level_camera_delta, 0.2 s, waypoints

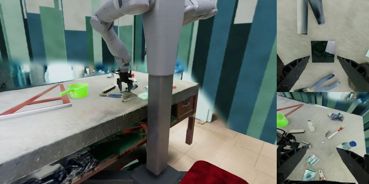R 78 107 1362, -50 82 29, 48 -2 88, 82. L -107 370 1144, 1 100 0, 76 -1 -65, 83. Camera 384, 0 31 95, 100 0 0

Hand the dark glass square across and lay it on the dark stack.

L498502501500501501500
